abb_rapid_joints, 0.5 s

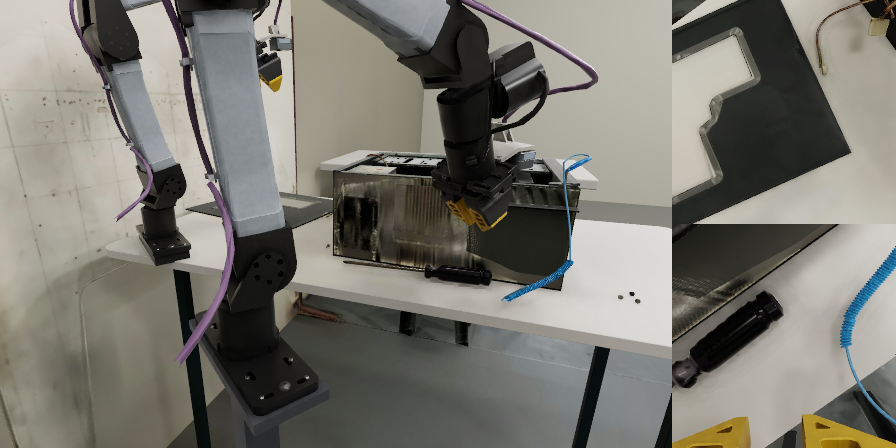R joints -13 84 59 -40 -10 -10, 334 -280 130, 44 8 -89, 0 -100 -9, 16. L joints 12 77 99 -84 6 12, 272 272 326, 47 0 -88, -2 -100 -1, 93. Camera -134 -599 289, 54 78 -30, 82 -57 0
T_ROB_R: MoveAbsJ [-13.4,83.9,58.6,-40.3,-10.3,-10.3], vmax, fine, tool0;
T_ROB_R: g_MoveTo 15.9;
T_ROB_L: MoveAbsJ [12.1,76.9,98.7,-84.3,5.8,12.0], vmax, fine, tool0;
T_ROB_L: g_MoveTo 93.0;

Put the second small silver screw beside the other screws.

T_ROB_R: MoveAbsJ [5.0,72.0,51.0,-42.9,4.6,14.2], vmax, fine, tool0;
T_ROB_R: g_MoveTo 19.8;
